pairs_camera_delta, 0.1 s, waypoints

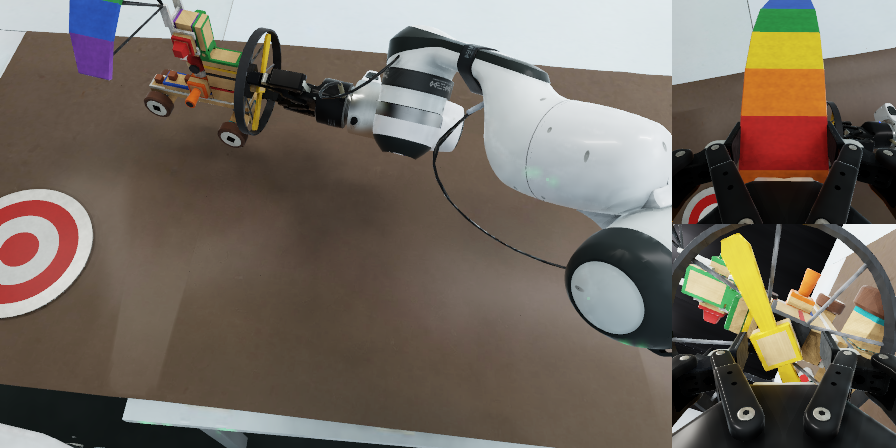R -134 -236 905, -96 -26 14, 12 11 99, 64. L -245 -406 683, 15 0 99, 96 24 -15, 75. Camera 859, -1 -49 -87

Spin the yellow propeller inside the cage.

R: position x=+2 y=+0 z=-1 rotation rx=+0.0 ry=-0.5 rz=-0.4 grip=+1 | L: position x=+0 y=+0 z=+0 rotation rx=+0.1 ry=+0.1 rz=+0.0 grip=-40
